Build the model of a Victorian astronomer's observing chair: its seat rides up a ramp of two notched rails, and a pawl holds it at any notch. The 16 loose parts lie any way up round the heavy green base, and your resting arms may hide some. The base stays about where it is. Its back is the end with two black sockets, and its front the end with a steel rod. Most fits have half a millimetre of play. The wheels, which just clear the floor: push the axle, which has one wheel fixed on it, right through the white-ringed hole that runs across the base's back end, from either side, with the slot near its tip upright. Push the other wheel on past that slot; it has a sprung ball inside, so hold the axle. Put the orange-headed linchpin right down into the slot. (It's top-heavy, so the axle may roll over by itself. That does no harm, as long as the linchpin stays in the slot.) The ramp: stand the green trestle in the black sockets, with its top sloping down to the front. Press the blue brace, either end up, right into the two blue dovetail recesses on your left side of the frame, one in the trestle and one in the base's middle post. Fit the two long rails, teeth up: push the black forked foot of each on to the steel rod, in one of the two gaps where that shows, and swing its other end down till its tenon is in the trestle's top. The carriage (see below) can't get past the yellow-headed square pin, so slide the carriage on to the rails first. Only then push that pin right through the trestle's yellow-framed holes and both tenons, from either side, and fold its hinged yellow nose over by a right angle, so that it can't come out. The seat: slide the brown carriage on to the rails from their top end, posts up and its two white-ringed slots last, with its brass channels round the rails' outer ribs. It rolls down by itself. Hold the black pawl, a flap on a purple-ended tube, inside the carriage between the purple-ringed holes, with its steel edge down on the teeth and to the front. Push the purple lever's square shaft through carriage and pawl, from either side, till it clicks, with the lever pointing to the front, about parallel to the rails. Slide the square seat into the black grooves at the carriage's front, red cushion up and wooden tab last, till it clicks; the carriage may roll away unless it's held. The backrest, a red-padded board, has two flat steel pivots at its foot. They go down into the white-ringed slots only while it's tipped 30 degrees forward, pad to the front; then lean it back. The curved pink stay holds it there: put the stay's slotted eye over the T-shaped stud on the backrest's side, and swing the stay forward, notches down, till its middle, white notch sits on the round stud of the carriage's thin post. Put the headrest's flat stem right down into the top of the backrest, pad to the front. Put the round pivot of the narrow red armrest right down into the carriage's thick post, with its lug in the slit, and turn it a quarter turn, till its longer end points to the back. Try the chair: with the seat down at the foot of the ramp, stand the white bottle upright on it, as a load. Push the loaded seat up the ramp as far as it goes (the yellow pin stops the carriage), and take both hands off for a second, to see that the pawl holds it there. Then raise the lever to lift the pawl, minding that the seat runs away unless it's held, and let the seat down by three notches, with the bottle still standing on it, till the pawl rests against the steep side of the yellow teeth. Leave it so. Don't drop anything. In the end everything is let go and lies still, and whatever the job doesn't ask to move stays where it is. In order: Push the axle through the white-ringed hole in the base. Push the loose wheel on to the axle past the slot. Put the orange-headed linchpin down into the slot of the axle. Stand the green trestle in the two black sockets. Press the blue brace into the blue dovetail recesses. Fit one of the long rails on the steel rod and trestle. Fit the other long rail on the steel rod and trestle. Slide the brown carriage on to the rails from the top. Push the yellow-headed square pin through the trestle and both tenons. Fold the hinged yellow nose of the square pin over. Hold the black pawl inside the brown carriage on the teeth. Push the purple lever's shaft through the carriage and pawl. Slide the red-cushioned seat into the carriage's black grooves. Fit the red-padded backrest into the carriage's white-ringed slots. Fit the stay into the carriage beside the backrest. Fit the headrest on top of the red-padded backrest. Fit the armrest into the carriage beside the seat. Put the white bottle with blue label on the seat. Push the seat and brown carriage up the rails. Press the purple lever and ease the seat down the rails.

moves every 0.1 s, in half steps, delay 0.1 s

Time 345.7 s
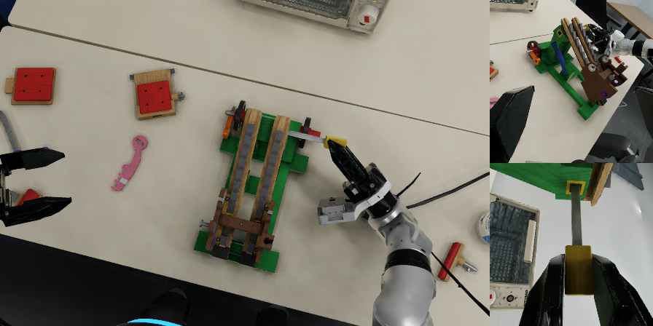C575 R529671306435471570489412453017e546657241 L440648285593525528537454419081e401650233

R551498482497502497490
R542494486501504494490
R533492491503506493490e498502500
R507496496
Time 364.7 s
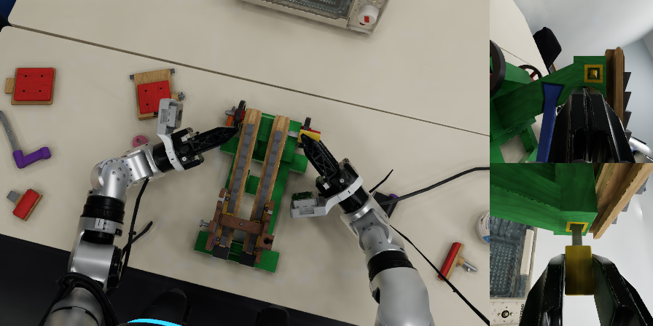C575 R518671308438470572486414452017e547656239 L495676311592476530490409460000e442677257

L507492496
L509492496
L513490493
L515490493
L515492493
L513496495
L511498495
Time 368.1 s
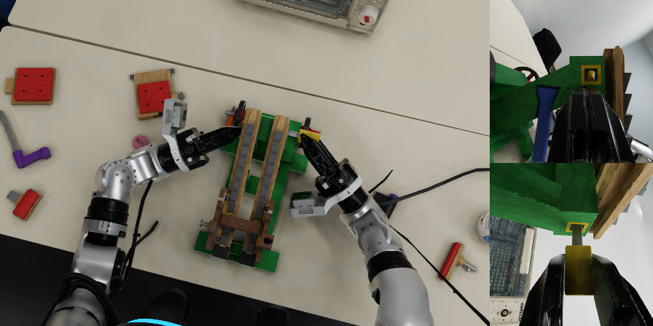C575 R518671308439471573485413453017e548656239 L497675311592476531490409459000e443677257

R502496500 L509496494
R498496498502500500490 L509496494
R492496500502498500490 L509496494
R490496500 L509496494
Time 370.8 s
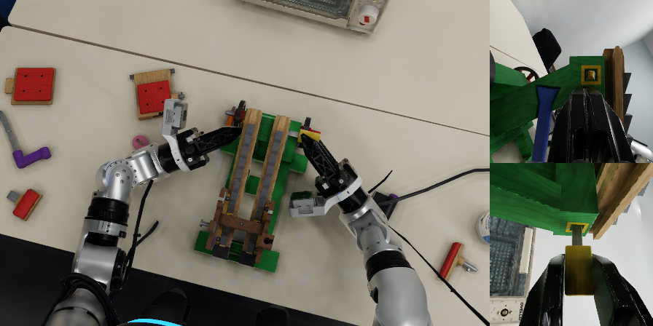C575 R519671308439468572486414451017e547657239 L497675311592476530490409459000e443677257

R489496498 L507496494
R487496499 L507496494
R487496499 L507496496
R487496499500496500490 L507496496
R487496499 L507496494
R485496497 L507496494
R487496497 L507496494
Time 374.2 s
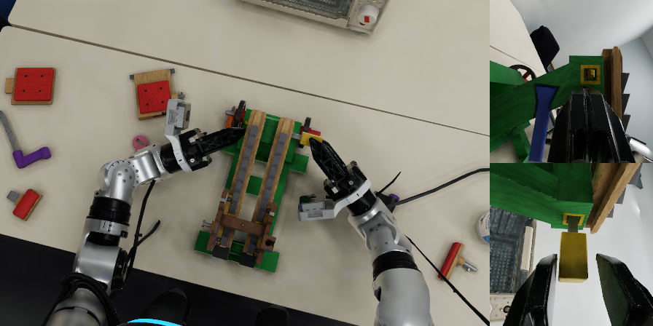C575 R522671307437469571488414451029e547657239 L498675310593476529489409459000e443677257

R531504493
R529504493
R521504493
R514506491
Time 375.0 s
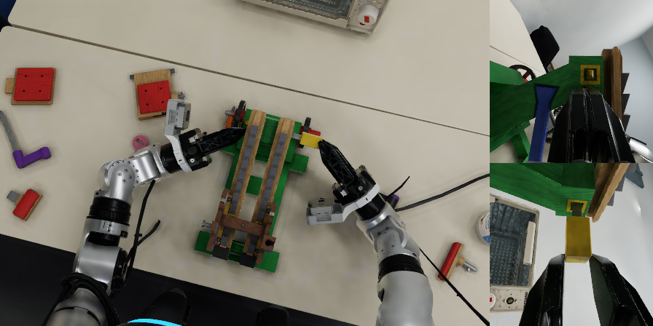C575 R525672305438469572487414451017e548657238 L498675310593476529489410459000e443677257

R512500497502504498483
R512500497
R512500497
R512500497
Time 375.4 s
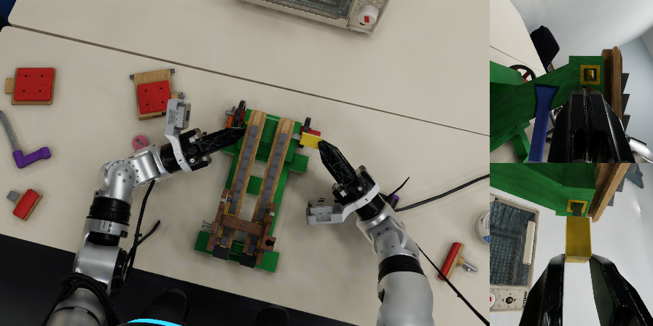C575 R525672305438469572487414451017e548657238 L498675310593476529489410459000e443677257

R512500497
R512500497
R512500497
R512500497
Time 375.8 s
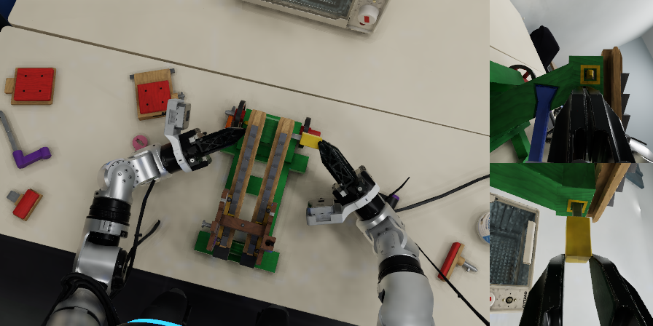C575 R525672305438469572486414451017e548657238 L498675310593476529489410459000e443677257

R512500497
R510500498
R508500498502502500514
R508500498502502500510
R508500498500502500506
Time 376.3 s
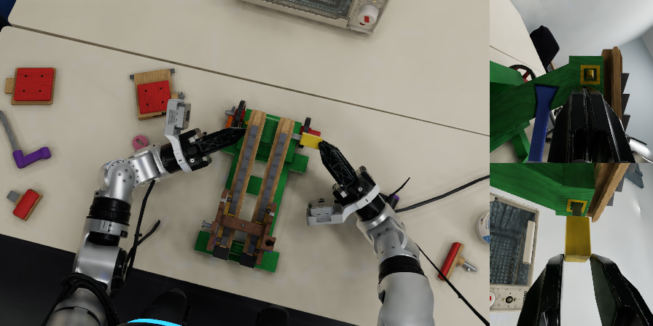C575 R526672305438468572487414451026e548657238 L498675310593476529489410459000e443677257

R504500501
hold
hold
hold
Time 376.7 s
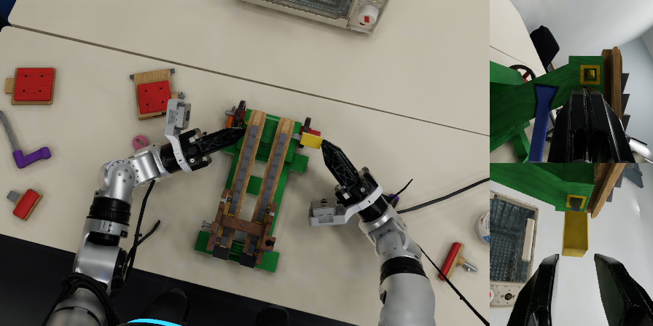C575 R526672305438469572486414451026e548657237 L498675310593476529489410459000e443677257

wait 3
R505502497 L498502500
R511504493 L496502501
R509504494 L496502501
R505502497 L496502501
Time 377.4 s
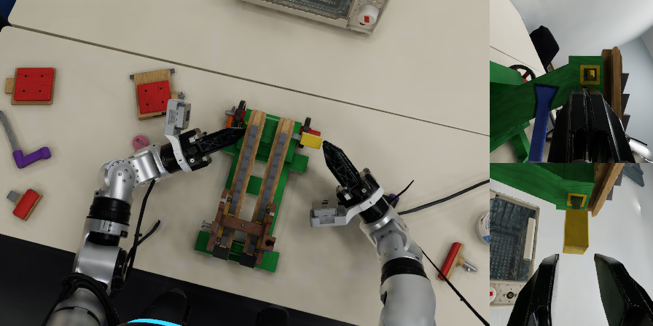C575 R527672304439469573486414451026e549657237 L498675310593475529489410459000e443677257

L496502501
L496502501
hold
R500502498500498500474
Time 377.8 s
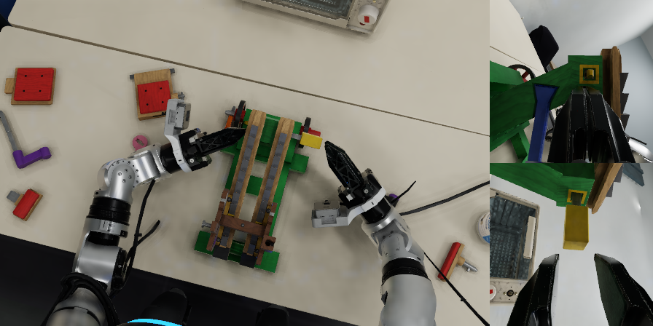C575 R528673304439469573486414451026e549657237 L498675310593475528489410459000e443677257

R500502498500498500474
R500502498500500498488
R496502499
hold
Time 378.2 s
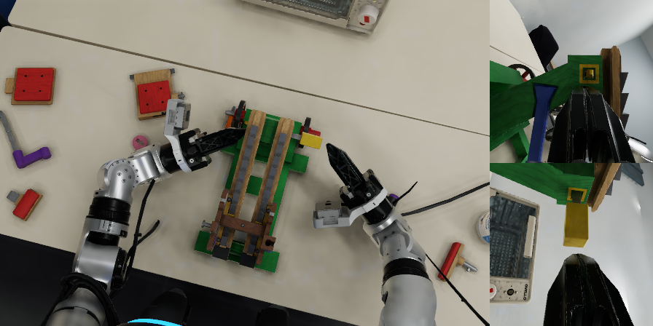C575 R528673304439469573486414451000e549657237 L498675310593475528488410459000e443677257

hold
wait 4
R494500501
R490500502
R488500503
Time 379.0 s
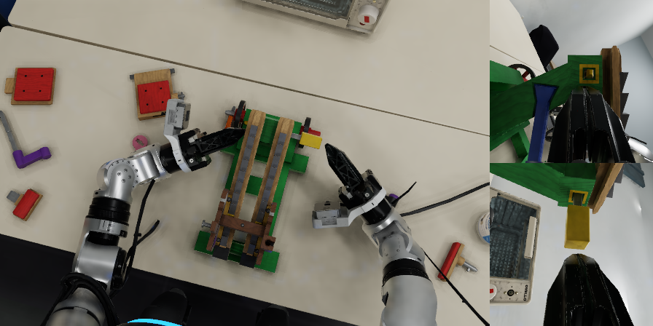C575 R527673304439470573485414452000e549657237 L498675310593475528489410459000e443677257

R488498503
R486498503
R487496505
R489496505
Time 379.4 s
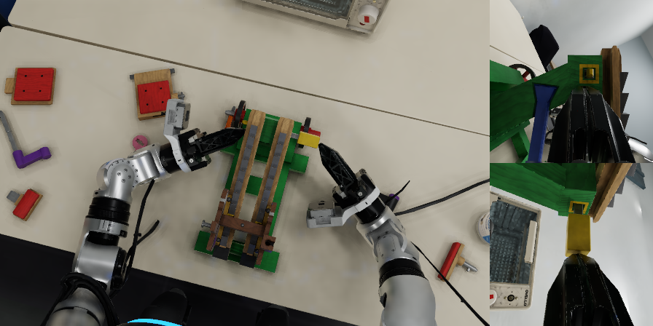C575 R525673305438470573485414452000e549657237 L498675310593476528489410459000e443677257

R489496505
R487496505
R487496505
R487494505
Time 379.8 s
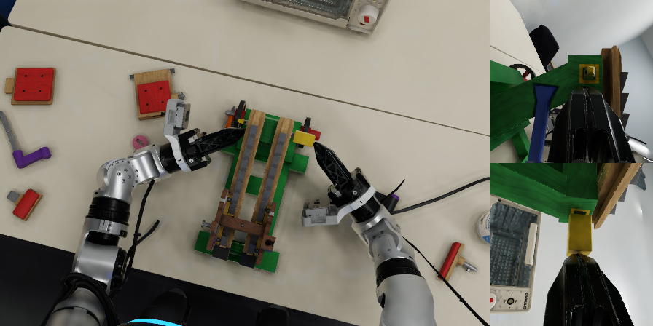C575 R523674305438470573485414452000e549657237 L498675310593476528489410459000e443677257

R487494505
R491494504
R495494503
R495496503
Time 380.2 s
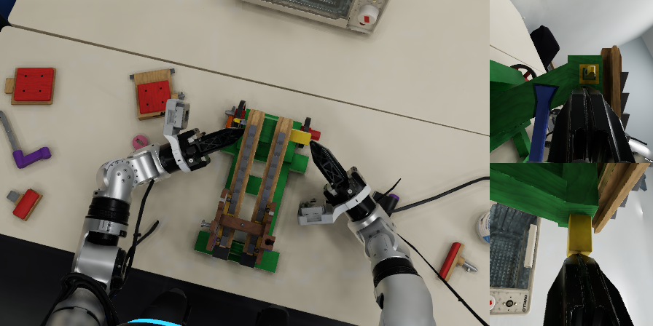C575 R522673305439470573484414452000e549657237 L498675310593476529489410459000e443677257

R495496503
R496494501
R496494501
R494494501
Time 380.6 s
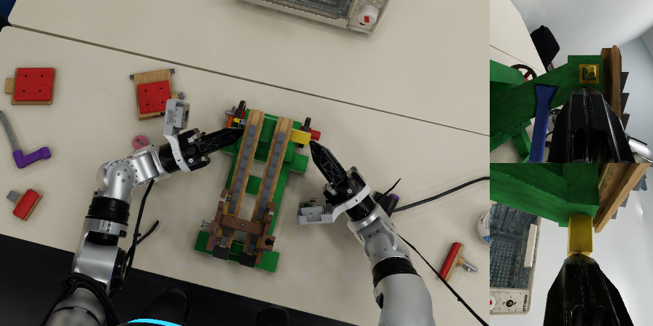C575 R522673306439470573484414452000e548657237 L498675310593476529489410459000e443677257

R494496501
R494494501
R496494501
R494494501
R494494501
R494494501
R496494501
R494494501
R494496501 L494500499
R496496501 L488500501
R496496501 L488500501
R496496501 L484498504
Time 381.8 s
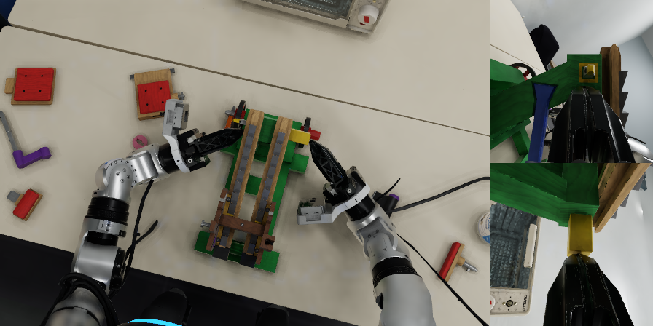C575 R522673306439470573484414452000e549657237 L497675310593475528488409459000e442677257

R496496501 L481496506
R498496500 L477494509
R498496500 L476490510
R498496502 L481492508
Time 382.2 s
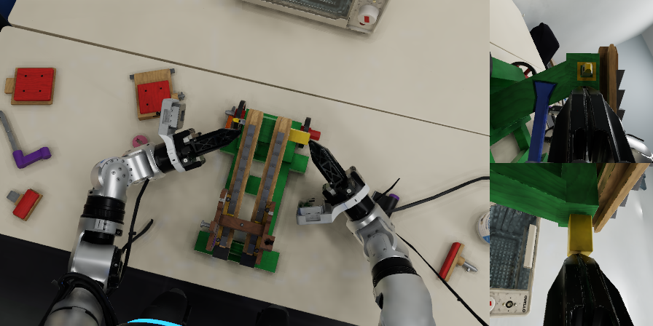C575 R521673306439470573485414452000e548657237 L495675310593477527489409460000e441676257

R498496502 L487490507
R498496500 L489492507
R498496500 L489492507
R498496502 L490494508
R498496502 L492492508
R498496502 L492494508
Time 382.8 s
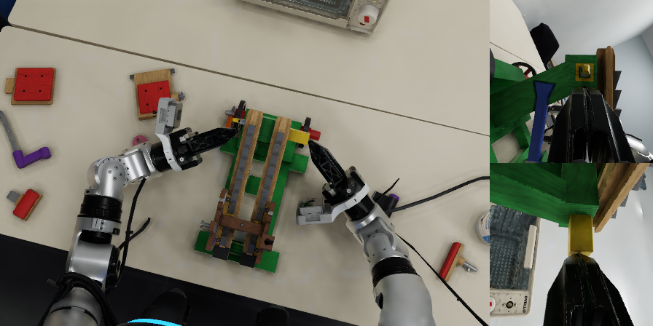C575 R521673306439470573485414452000e548657237 L495674310593476527489409460000e441676258

R498496500 L491494506
R498496500 L491494506
R498496502 L491494506
R498496502 L491494506
R500496500 L491494506
R498496500 L493496506
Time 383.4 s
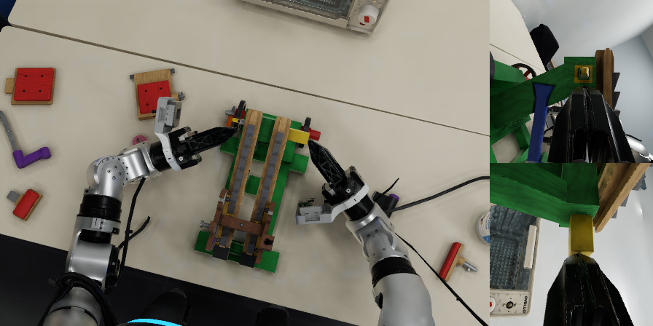C575 R521673306439470573485414452000e548657237 L494674311593476527489409460000e441676258

R500496500 L493498506
L493498506
R500496500 L493498506
L495498505
L495498503
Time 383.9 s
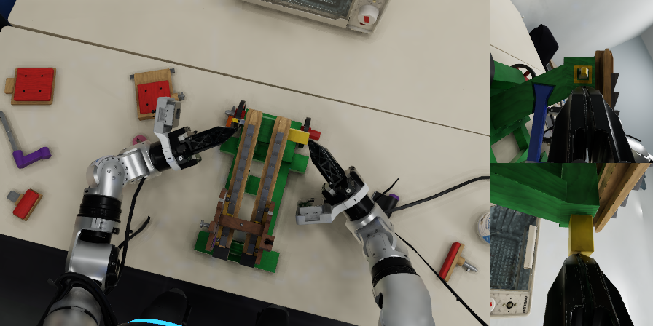C575 R521673306439470573485414452000e548657237 L494674311593476528489409460000e441676258

L497496503
L497498503
L497498503
L497498503
L497498503
L497498503
L497498503
L497498503
L497498503
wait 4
L496498501
L494498501
L497498507
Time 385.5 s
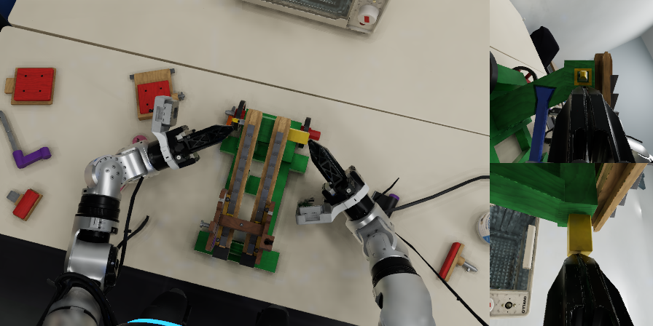C575 R521673306439469573485414451000e548657237 L493674311593476529489410459000e440676258

L502496510
L504500507
L502504508
L502502510
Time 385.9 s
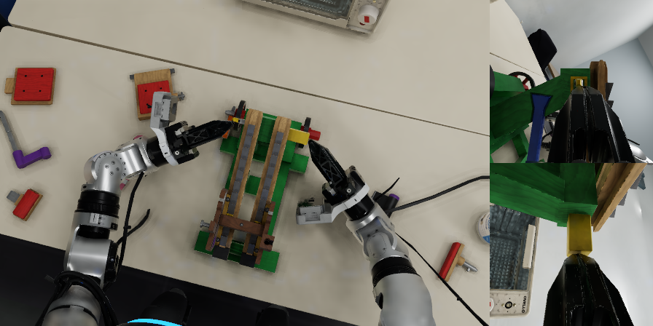C575 R521673306439469573485414451000e548657237 L493672313592474528487410459000e441674260

L505500513
L507502511
L508504508
L510504506
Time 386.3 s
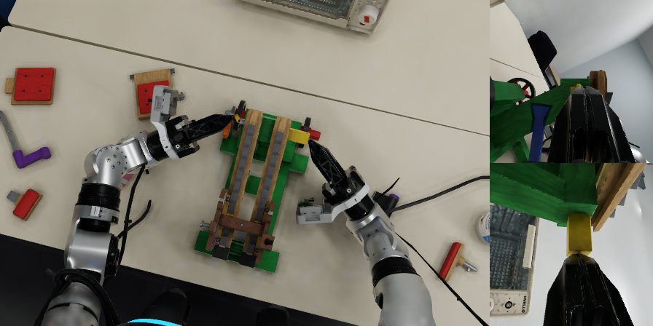C575 R521673306439469573485414451000e548657237 L493671315592474529488410459000e441672262

L511504502
L512506497
L511506495
L509506496
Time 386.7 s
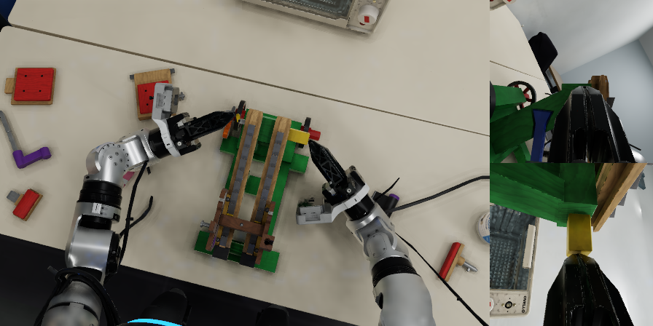C575 R521673306439469573485414451000e548657237 L494671316592474529488410459000e442671262

L507506496
L507506496
L507506496
L507504496
L507504496
L507504496
L507504496
L507504496
L507504496
L505504497
L503504497
